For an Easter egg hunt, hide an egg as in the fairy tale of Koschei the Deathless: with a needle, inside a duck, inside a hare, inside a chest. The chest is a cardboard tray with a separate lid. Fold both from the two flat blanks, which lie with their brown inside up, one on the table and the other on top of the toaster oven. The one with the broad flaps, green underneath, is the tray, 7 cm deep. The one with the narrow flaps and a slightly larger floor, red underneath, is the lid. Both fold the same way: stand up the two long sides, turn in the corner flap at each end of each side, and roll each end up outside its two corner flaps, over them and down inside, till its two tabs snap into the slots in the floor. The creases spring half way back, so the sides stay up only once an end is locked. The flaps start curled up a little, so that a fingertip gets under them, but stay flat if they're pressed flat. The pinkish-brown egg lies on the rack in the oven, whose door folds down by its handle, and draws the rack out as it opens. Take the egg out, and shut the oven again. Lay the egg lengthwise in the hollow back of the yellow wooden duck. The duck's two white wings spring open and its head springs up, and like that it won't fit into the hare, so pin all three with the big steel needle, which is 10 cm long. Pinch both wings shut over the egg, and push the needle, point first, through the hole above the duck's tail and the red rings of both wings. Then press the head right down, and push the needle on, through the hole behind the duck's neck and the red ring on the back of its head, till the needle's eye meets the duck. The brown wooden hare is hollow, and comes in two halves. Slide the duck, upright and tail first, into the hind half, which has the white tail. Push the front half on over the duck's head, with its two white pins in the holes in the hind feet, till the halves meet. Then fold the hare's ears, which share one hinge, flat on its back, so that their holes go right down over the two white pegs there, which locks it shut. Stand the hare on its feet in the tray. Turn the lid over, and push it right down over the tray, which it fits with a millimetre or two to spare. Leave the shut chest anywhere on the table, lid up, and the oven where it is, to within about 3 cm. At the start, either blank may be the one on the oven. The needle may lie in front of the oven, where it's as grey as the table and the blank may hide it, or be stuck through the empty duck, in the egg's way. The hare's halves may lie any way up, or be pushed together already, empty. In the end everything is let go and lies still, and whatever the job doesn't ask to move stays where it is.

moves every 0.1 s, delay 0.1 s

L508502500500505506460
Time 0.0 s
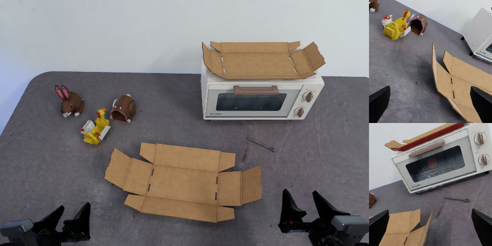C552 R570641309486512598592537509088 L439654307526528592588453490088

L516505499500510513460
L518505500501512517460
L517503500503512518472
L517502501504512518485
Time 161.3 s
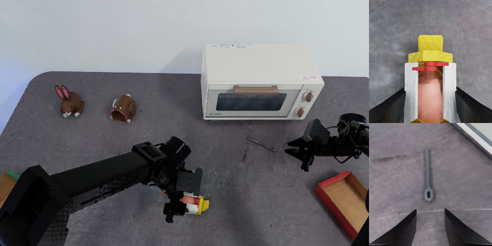C552 R587677360440568541556499583029 L508681318541591492480501402049

R494508497502496505500
R495506497501497504500
R496502497500498502500
R496500497
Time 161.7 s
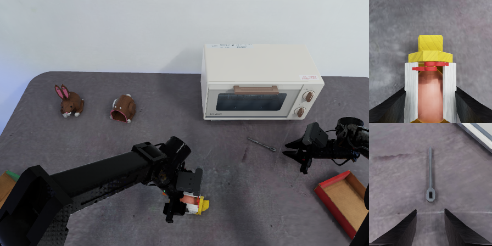C552 R586679360436565541553498585029 L508681318541591492479501402049

R497501497
R497501497
R496501497
R497501497
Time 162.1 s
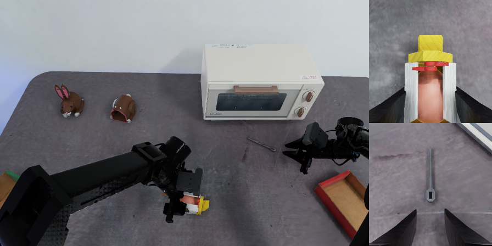C552 R586679360436565541553498585029 L508681318541591492479501402049

R497501498
R498500499
hold
hold
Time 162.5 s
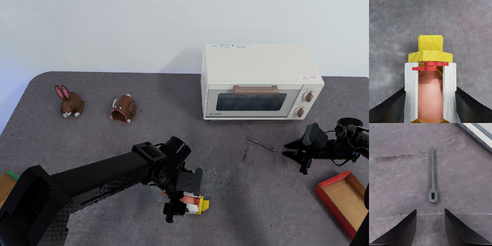C552 R586679360435565540552499585029 L508681318541591492479501402049

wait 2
R495505505
R491509509
R491509509
R493507509
R495506507
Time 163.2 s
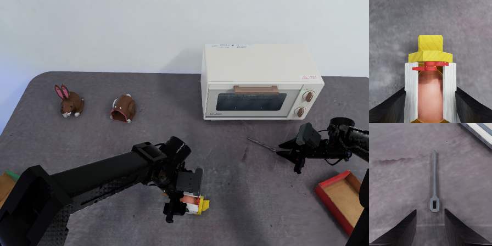C552 R582682362434564539551500586029 L508681318542591492479501402049

R494506506
R496505505
R497505505
R499505504
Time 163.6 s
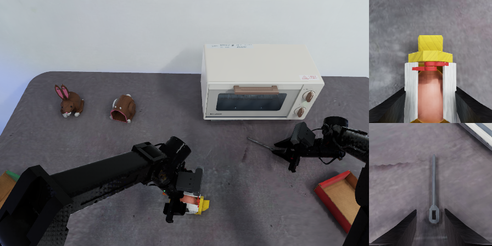C552 R579683364434564540551500586029 L508681318542591492479501402049

R500506502
R502508501
R502507501
R502504501500501499471
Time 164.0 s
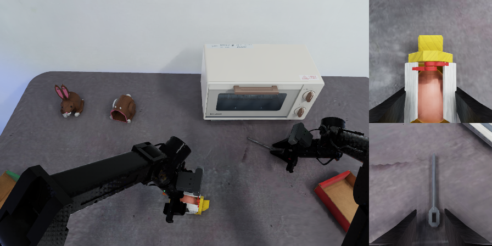C552 R578685364434564540551500586029 L508681318542591492479501402049

R502503501499501499471
R502503500499501499484
R502503500499501499489
R502503500499501499489
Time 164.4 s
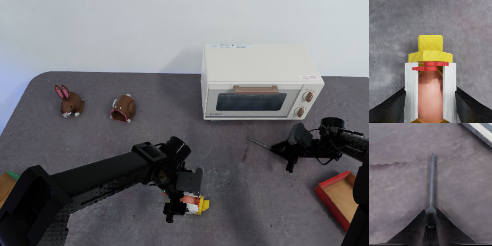C552 R578685365434563540551499586011 L508681318542591492479501402049

R502503500499501499489
R502503500
R502502500
R502502500
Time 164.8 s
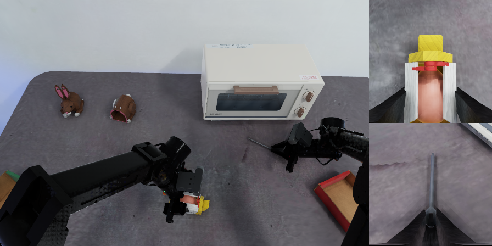C552 R578685365434563540552500586011 L508681318542591492479501402049

R502502500
hold
R498482496
R495463491500498499490
R486465481500495501490
R477477473501493503490
R475488470500493503490
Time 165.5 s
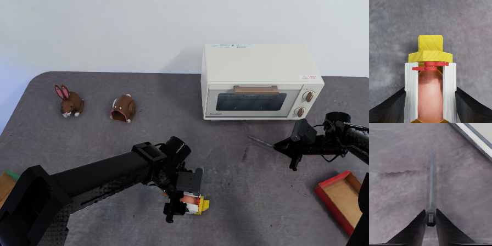C552 R577677360436567538550499586011 L508681318542591492479501402049

R475489472502493503490
R476489472503493503490
R476491473503493503490
R476491474504493503490
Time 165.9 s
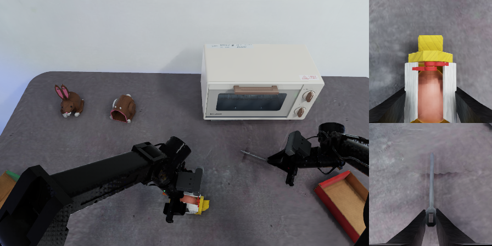C552 R569677347433567531544502590011 L508681318542591492479501402049

R475490473504493503490
R476490474504493503490
R475490474503493503490
R475491472503493503490
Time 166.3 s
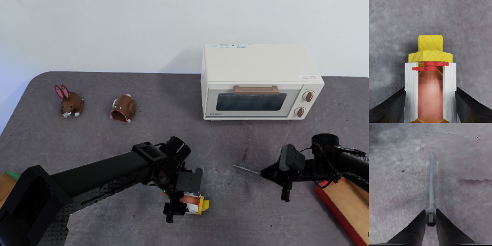C552 R561676336431567527537502593011 L508681318542591492479501402049

R476491474503493503490
R477492474503493503490
R476492473503493503490
R478492475503494503490
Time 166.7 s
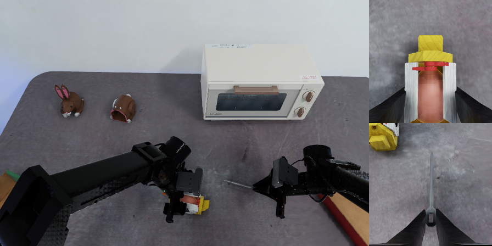C552 R553676324429567521530502595011 L508681318542591492479501402049

R485492485503496503490
R487492489502497503490
R487493488502497503490
R487493488502497503490
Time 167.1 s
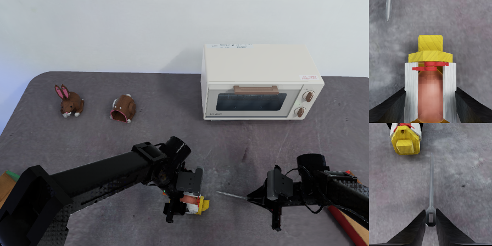C552 R548676317428567518525501597011 L508681318542591492479501402049

R489493490502498503490
R491492493502498503490
R492493494501498503490
R492493495501498503490
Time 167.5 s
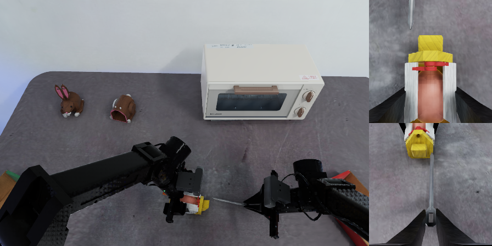C552 R545675313427566517523500597011 L508681318542591492479501402049

R492493494501498503490
R492493494502498503490
R493494495502498503490
R495493498502499503490
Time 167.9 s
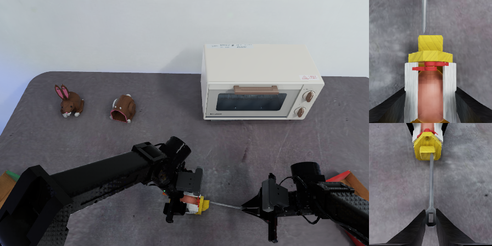C552 R544675311427566516521501598011 L508681318542591492479501402049

R496493500502499502490
R496493501502499502490
R496493501502499503490
R496493501502499503490
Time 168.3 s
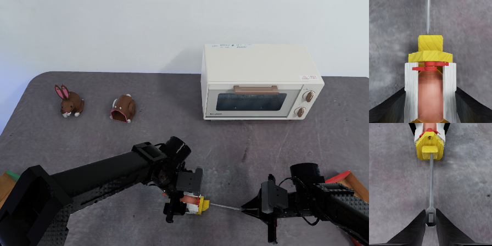C552 R544675310427567516521500598011 L508681318542591492479501402049

R496493501502499503490
R496493501501499503490
R497495501501499503490
R499498500
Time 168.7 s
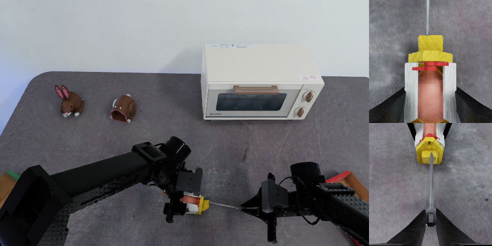C552 R543674310426565516521499598011 L508681318542591492479501402049

hold
hold
hold
R497500499
R494500498500500501490
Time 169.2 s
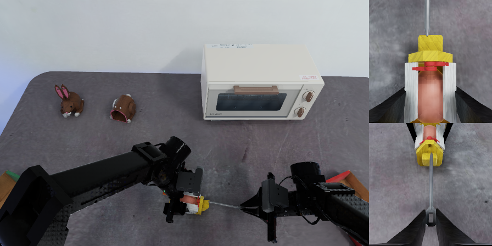C552 R542674310425564516520500598011 L508681318542591492479501402049

R494500500
R494499502
R496499501
hold
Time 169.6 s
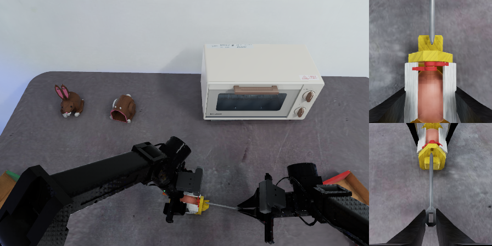C552 R540674310424564516520500598011 L508681318542591492479501402049

hold
hold
hold
R500501502
R500501503
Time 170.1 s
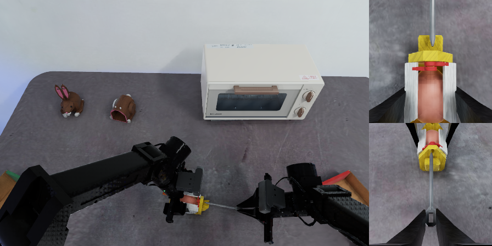C552 R540673310424563516520500598011 L508681318542591492479501402049

R500501502
hold
hold
hold
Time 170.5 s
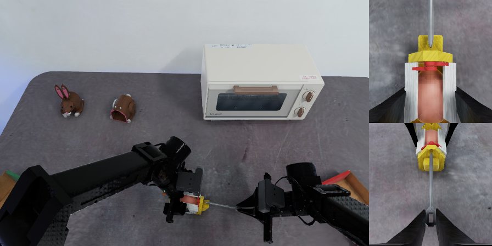C552 R540674310424563516520500598011 L508681318542591492479501402049

R499500501
R497500501
R497500502
R497500502
R495500502
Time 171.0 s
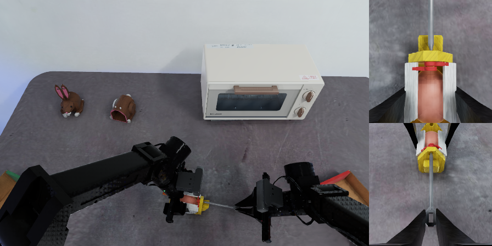C552 R539674311424563516520500598011 L508681318542591492479501402049

R494500502
R494500502
R496500501
hold
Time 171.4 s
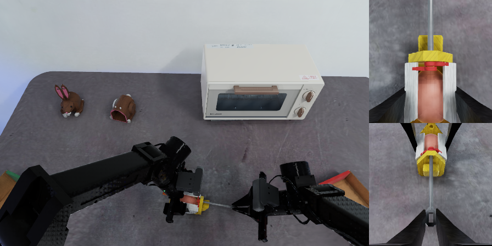C552 R537674311425564516520500598011 L508681318542591492479501402049

hold
hold
R495500502
R490500503
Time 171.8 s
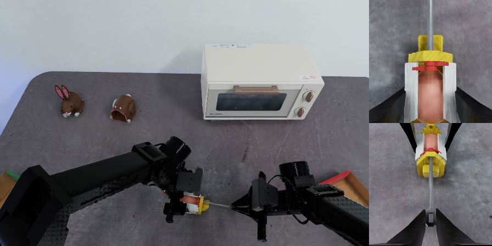C552 R536674311425564516521500598011 L508681318542591492479501402049

R483500505
R480499505
R485499504
R487499504
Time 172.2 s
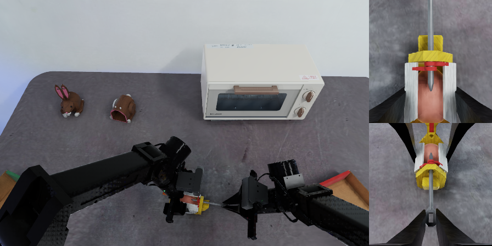C552 R530674313425564516520499598011 L508681318542591492479501402049

R487499504
R488499504
R491499503
R492499503
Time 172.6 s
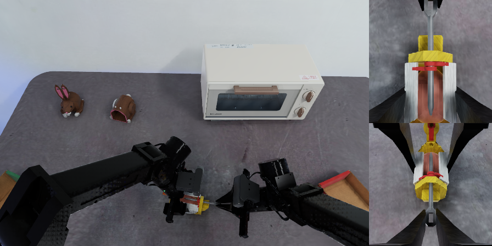C552 R526674314425564516520500598011 L508681318542591492479501402049

R492499503
R492499503
R492499503
R495499502
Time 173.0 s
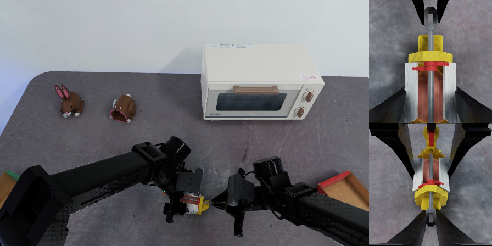C552 R523674314425564516521500598011 L508681318542591492479501402049

R497499502
hold
hold
hold
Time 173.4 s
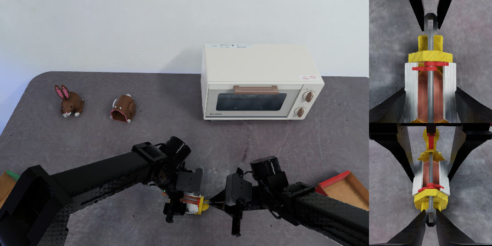C552 R522674314425564516521500598011 L508681318542591492479501402049

hold
L500500500500500500514
L500500500500500500513
L500500500500500500511
L501497499
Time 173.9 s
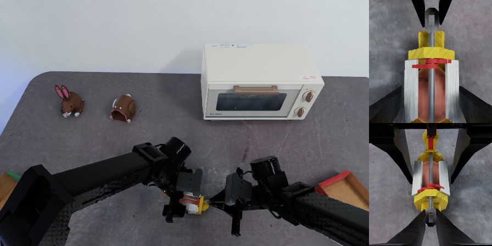C552 R522674315425564516521500598011 L507682318540591493480501402060

L501497499
L501497499
L501497499
L495485500
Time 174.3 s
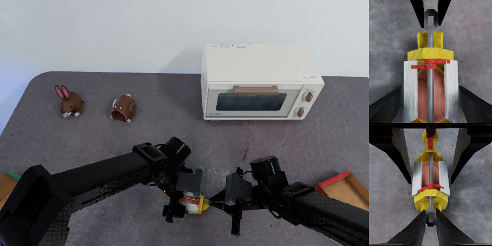C552 R522674315425564516521500598011 L507682318541591493480501402061

L488474502
L482469504
L478472504
L475476503
